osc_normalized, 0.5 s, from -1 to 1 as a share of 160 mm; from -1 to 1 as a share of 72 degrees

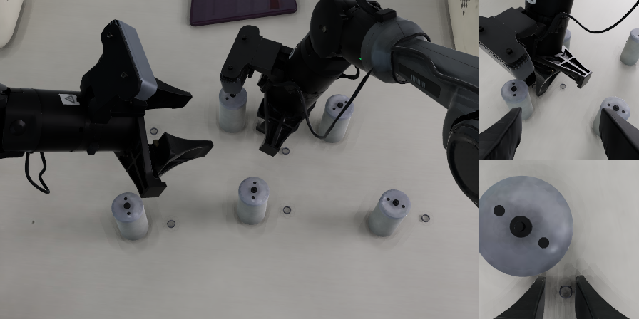R 419 -71 14, 11 28 -95, 94 -34 0, 24. L 333 29 141, 30 -79 -53, -94 -35 0, 61. Camera -2 -6 701, 46 -3 -89, -1 -100 3

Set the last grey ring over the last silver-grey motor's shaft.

[-0.139, -0.069, 0.198, 0.026, -0.009, -0.426, 0.49, 0.000, 0.000, 0.000, 0.000, 0.000, 0.000, -0.24]
